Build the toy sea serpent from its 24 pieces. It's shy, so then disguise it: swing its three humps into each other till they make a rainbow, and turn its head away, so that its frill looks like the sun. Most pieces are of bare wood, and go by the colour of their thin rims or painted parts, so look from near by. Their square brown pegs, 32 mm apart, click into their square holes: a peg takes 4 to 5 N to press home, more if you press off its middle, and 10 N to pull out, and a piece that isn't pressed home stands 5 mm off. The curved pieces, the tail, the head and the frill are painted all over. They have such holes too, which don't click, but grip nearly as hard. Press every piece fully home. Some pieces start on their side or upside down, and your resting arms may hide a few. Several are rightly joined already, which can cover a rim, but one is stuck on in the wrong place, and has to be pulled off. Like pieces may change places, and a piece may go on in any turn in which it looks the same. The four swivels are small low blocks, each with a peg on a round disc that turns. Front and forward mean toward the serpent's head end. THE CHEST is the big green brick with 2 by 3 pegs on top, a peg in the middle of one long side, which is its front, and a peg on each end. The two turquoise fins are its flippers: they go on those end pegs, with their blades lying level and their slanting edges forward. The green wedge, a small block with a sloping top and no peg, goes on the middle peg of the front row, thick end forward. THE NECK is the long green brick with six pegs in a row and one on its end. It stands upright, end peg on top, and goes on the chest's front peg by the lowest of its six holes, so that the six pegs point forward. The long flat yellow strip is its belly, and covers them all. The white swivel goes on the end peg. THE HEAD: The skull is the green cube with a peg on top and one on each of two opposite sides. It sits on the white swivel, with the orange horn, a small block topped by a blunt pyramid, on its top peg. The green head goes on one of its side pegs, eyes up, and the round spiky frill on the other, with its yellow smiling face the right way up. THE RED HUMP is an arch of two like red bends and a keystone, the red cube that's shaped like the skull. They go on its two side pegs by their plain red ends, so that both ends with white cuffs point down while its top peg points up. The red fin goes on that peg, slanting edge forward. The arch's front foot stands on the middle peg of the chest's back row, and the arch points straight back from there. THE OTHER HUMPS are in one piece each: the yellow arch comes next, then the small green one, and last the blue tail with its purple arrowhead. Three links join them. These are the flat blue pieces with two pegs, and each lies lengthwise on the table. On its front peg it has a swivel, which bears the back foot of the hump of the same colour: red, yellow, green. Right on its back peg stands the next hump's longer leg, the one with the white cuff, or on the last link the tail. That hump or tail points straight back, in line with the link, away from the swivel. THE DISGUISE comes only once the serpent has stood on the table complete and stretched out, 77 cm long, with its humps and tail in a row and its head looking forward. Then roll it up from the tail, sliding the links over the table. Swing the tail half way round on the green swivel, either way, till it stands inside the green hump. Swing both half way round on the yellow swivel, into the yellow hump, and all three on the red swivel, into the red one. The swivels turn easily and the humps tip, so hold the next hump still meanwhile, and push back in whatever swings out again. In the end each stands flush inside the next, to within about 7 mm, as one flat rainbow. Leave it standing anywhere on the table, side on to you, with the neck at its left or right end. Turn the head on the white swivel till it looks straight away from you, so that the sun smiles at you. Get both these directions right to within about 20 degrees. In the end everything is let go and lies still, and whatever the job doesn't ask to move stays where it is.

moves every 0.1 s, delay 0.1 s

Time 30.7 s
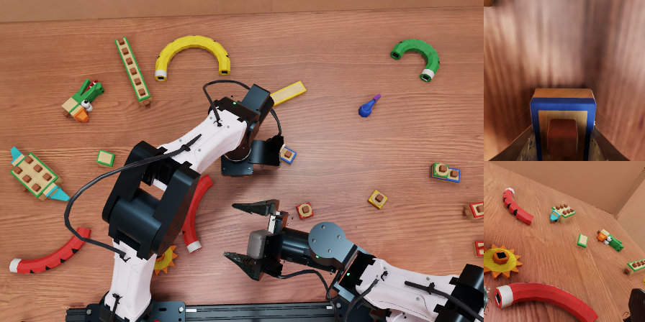C571 R491695283405516528518456588091 L494732326499600501501501400033

L500499500500501500525
hold
hold
hold
R503497503500500498466 L502487504502500498500
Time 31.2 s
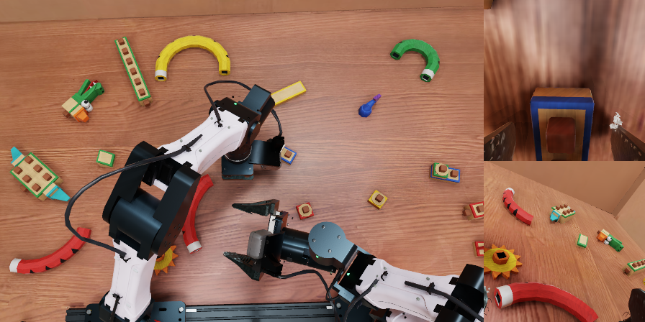C571 R491695283405516528518456588091 L494732326499600501501501400061

R507493506500499495466 L505475508504500497500
R509483509502498496483 L508463513506500496500
R507473509505496498500 L512453519509500494500
R511481507504495494500 L504445516510500494500
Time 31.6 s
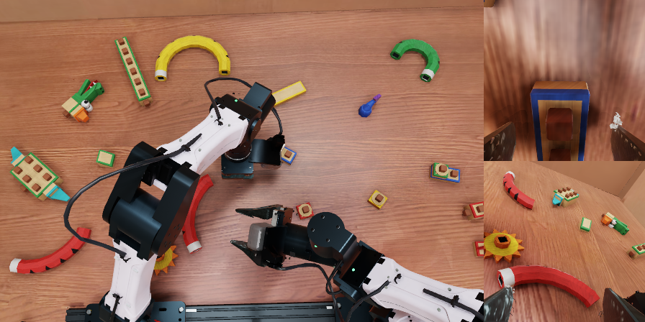C571 R494696287408527528516460590058 L495728327498600500501500400061

R517490506503494490500 L495440511508500495500
R515490504504493492500 L492447508507501495500
R513489504505492493500 L481460506506501496500
R512492504504492491500 L469473500503501498500
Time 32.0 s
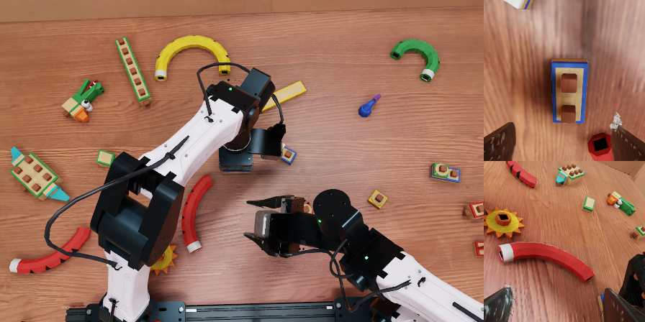C571 R500697289412541525510463592058 L494717327500600503501503400061

R514494505503493490500 L459481493500501500500
R508491503505493495500 L469487492
R509494505505493494500 L469486494
R513501505501493490500 L465483496502502499500
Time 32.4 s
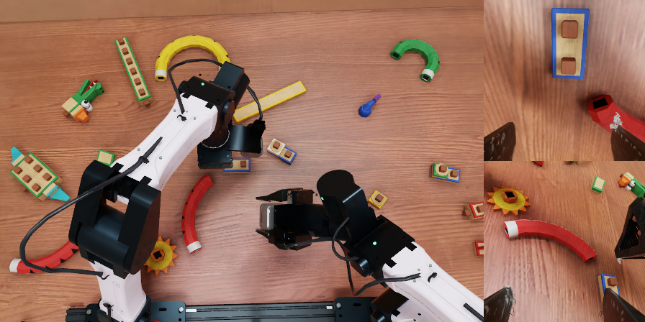C571 R505697291418553521501466594058 L483713326499600502502502400061

R515504508500494489500 L460480497502502499500
R517503510501493487500 L473487498501502499500
R521504511500492485500 L487496498500503500500
R524504514500491483500 L496500496
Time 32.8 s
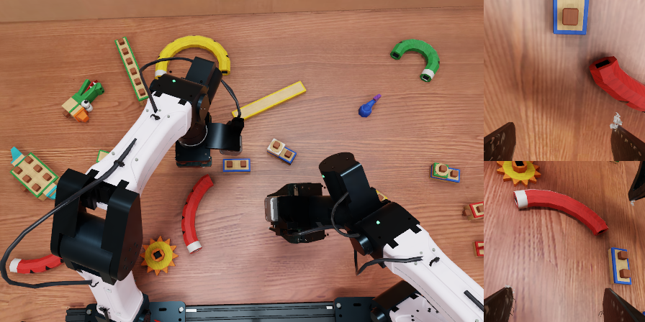C571 R513701293429569512494476597058 L474711326499600502502502400061

R525504517502491482500 L496499496
R526506518502491481500 L497499497
R528508518502492480500 L497499497
R530510518501492479500 L497499497
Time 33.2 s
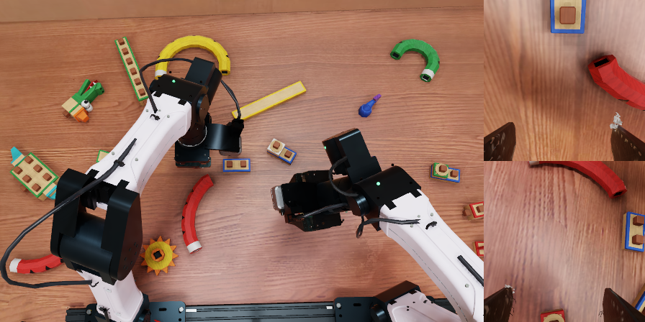C571 R520702296442582504485484598058 L473711326499600501501502400061

R531510517500492479500 L497498497
R532511517499493478500 L497498497
R532512517498493478500 L497498497
R524519509498494483500 L497498497
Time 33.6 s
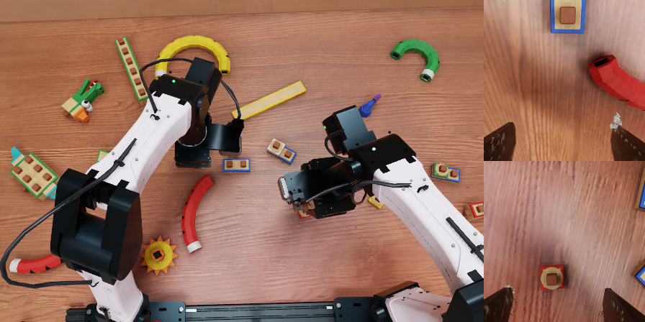C571 R529705301462593497477494597058 L473711326499600501501502400061

R516523502499495490500 L497499497
R510524495498496494500 L497498498
R508524491497497496500 L497497499
R508525486495498496500 L498496500
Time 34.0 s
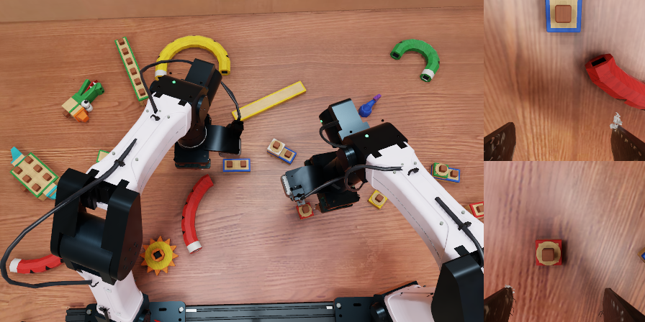C571 R534710303473596495473497596058 L473711326499600501500501400061

R506523486495498497500 L498496500
R505520487495498498500 L498496500
R505520487495498498500 L498496500
R504517487496498498500 L498497500
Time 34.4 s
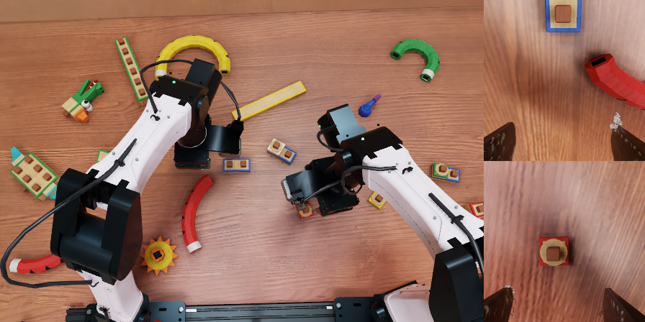C571 R535714302475597494473499596058 L473711326499600501500501400061

R503512490497498499500 L498497500
R502507493499498500500 L498497500
R502506493 L498496500
R502506492 L499496500
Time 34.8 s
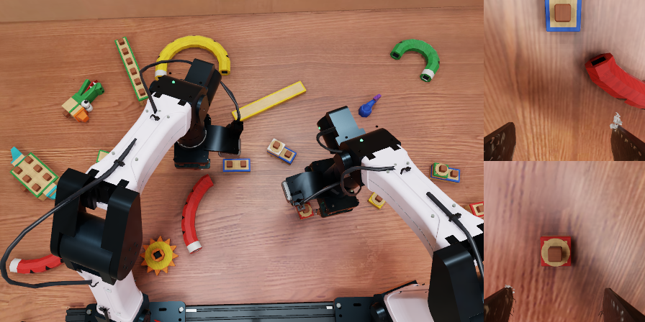C571 R535714302475597494473499596058 L473711326499600501500501400061

R502506492 L499496500
R502506492 L500496500
R502506492 L500497500
R502506492 L500496500
R502506492 L500496500
R502505493 L500496500
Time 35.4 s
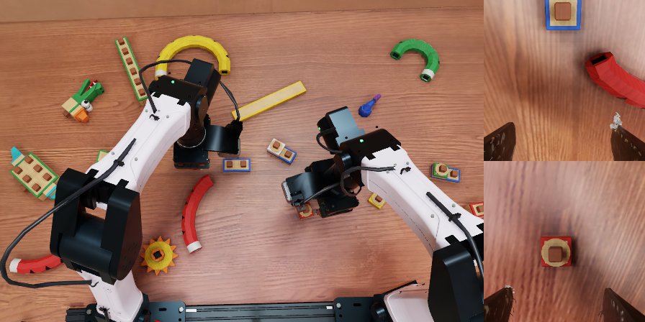C571 R535715302476597493473500596058 L473711326499600500500500400061

R501503495 L500496500
R500501498 L500496500
R499500498 L500497500
R499500498
